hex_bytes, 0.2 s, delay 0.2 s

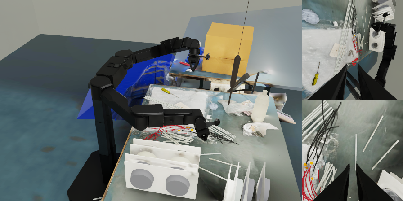R 304 1061 1170, 33 94 3, 9 0 -100, 15. L 281 873 1648, -11 75 -65, -26 -66 -71, 25. Base. Camera 1176, 0 56 83, 100 0 0

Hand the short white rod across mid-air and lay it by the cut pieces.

80981C7D17F681B804D69800800800800800800BD6800800800
